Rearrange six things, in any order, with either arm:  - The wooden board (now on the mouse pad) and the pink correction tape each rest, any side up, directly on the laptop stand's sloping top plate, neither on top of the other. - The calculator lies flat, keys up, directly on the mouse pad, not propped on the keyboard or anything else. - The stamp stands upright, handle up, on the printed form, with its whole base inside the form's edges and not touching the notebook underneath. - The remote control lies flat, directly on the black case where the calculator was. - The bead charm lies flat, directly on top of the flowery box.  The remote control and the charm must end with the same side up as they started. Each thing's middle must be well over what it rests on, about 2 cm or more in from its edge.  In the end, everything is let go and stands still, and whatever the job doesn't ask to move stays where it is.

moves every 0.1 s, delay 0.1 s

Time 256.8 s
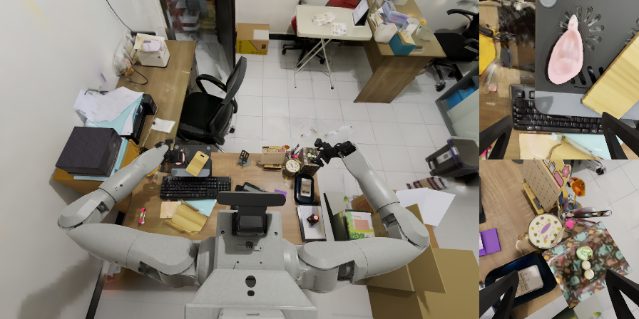C563 R612777396454584529553500585089e660716275 L405786390499598521600499507089e355705286

done
